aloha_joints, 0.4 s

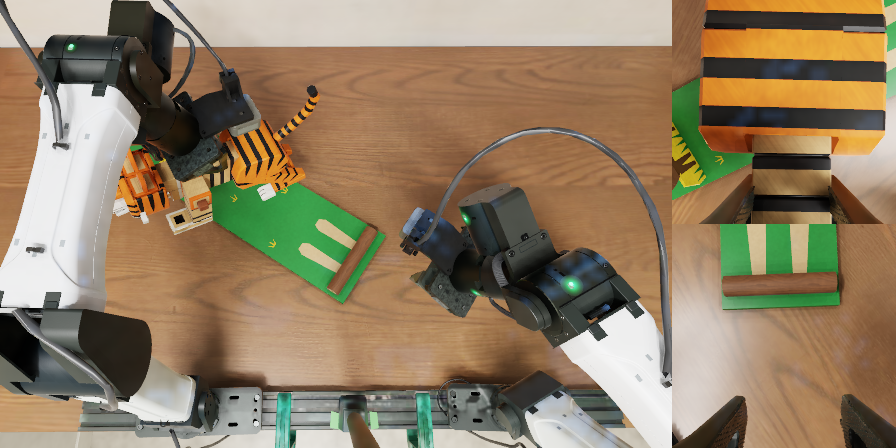R joints 29 63 52 -55 -13 -25, 203 -102 187, 27 39 -88, 82 -57 0, 46. L joints -3 102 104 -82 12 58, 357 205 237, 15 -21 -97, -87 -49 -3, 31. Camera 65 33 784, 33 -1 -95, -1 -100 0
[-0.047, 1.783, 1.811, -1.431, 0.212, 1.015, 0.34, 0.514, 1.094, 0.914, -0.953, -0.236, -0.431, 0.50]

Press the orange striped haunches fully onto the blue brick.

[-0.170, 1.929, 1.869, -1.489, 0.244, 1.636, 0.00, 0.524, 1.091, 0.918, -0.955, -0.259, -0.445, 0.50]
